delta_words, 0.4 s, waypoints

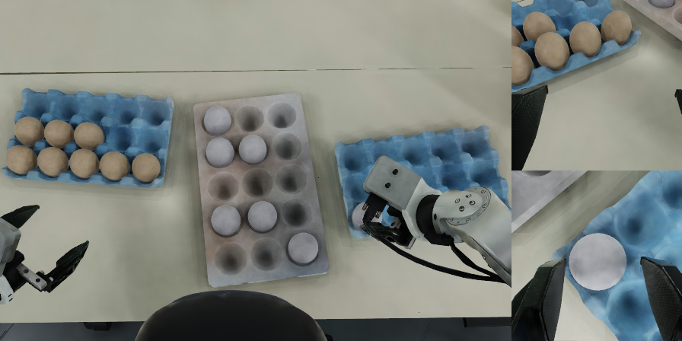R 166 670 187, -45 85 28, 55 1 84, 47. L -255 624 151, 49 47 73, 83 -1 -55, 81. Camera 725, 0 94 35, 100 0 0

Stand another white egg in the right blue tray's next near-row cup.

R left 13 up 34 near 7 cw 1 close 1 L right 0 tipaway 0 open 1
